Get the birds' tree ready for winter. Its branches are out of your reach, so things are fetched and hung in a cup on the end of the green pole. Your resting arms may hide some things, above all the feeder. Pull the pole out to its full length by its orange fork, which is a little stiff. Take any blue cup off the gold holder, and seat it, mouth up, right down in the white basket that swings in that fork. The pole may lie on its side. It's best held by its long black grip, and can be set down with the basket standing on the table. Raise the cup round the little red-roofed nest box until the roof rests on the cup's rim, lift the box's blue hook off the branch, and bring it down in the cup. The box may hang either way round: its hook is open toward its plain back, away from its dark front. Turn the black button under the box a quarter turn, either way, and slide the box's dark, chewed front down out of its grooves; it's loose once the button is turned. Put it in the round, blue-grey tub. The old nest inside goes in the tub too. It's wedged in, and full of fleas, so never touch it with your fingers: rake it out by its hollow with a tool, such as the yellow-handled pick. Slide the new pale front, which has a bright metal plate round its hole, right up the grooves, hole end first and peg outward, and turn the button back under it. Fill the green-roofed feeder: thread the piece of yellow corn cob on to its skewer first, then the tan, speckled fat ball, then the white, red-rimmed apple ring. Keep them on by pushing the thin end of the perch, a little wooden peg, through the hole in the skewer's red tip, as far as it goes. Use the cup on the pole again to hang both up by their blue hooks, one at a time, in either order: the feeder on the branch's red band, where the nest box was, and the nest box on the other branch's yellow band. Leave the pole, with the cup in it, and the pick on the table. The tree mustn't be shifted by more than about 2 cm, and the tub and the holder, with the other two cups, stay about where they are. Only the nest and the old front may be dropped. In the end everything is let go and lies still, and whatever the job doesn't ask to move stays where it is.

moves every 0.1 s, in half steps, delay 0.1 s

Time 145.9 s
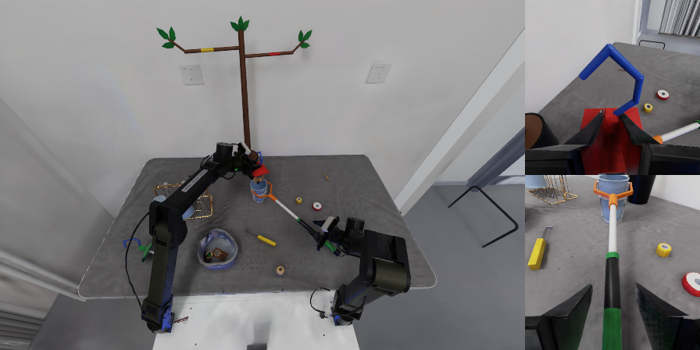C547 R555703360432542561566497575046 L499658412579540545548504412016

hold
R496494499
R495496497
R495498497
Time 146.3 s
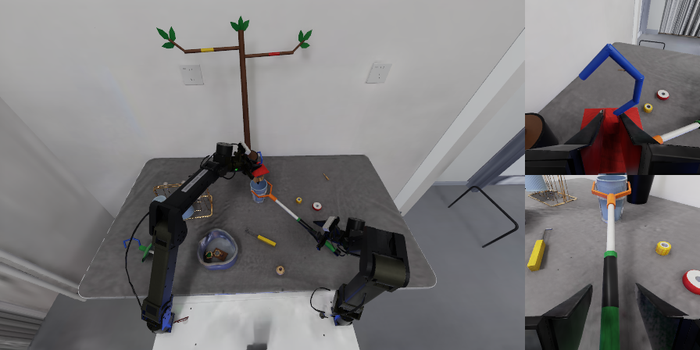C547 R555703360432541560566499575046 L499658412579540545548504412016

R497498497
hold
hold
hold
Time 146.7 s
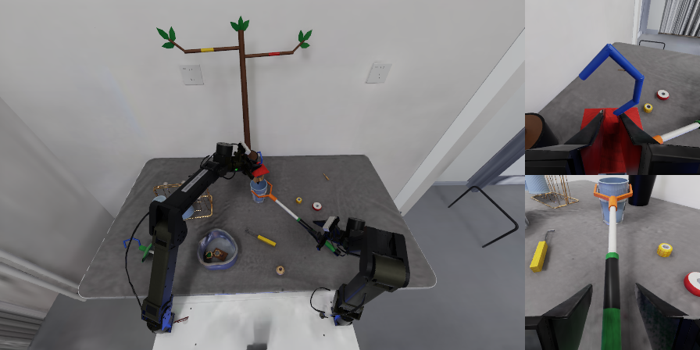C547 R555703360431540560565499576046 L499658412579540545548504412016

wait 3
R484510512 L498514500
R469518525 L497528503
R463520535500504498495 L498544500
R465518538502506498495 L500552500
